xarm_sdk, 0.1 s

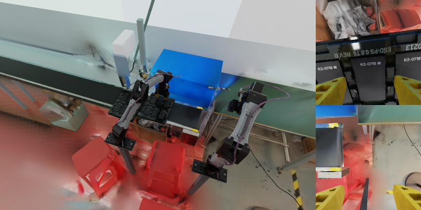R 272 -353 307, 45 1 -90, 1 -100 -1, 58. L 461 150 40, 0 1 -100, -13 -99 -1, 58. Camera -375 -95 1023, 59 20 -78, 32 -95 0
right.set_servo_cartesian([271.6, -352.6, 307.2, -179.3, -26.5, 0.0])
right.set_gripper_position(521)
left.set_servo_cartesian([461.2, 150.2, 40.0, -179.5, -0.2, -7.6])
left.set_gripper_position(526)

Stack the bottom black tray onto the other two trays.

right.set_servo_cartesian([271.7, -352.7, 307.3, -179.3, -26.4, 0.0])
right.set_gripper_position(523)
left.set_servo_cartesian([451.7, 151.3, 65.6, -179.5, 0.1, -16.0])
left.set_gripper_position(528)
